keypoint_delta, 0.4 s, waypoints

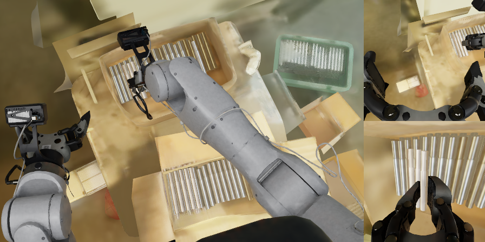R -106 1113 297, -38 89 24, 89 28 36, 10. L -258 925 169, -7 56 82, 99 -2 10, 121. Camera 1170, 0 99 17, 100 0 0

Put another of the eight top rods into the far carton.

R500499500486495494513504506
